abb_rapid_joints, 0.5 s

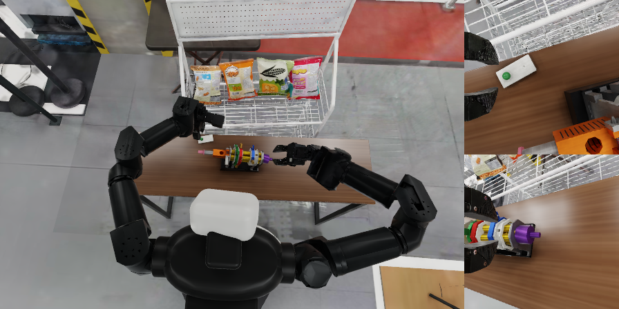R joints 66 -108 -54 -126 137 -27 -28, 428 -179 189, 25 48 -84, -96 4 -26, 28. L joints -83 26 -98 -70 4 31 -71, 556 163 93, 0 1 -100, -96 28 0, 34. Camera 4 -26 1327, 35 2 -94, 5 -100 -1
T_ROB_R: MoveAbsJ [66.4,-108.4,-54.4,-125.7,136.9,-26.8,-27.9], vmax, fine, tool0;
T_ROB_R: g_MoveTo 27.6;
T_ROB_L: MoveAbsJ [-82.6,26.3,-98.1,-69.7,3.7,31.0,-70.7], vmax, fine, tool0;
T_ROB_L: g_MoveTo 33.8;

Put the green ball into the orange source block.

T_ROB_R: g_MoveTo 28.8;
T_ROB_L: MoveAbsJ [-81.2,25.8,-98.0,-67.9,3.8,30.5,-69.5], vmax, fine, tool0;
T_ROB_L: g_MoveTo 34.2;
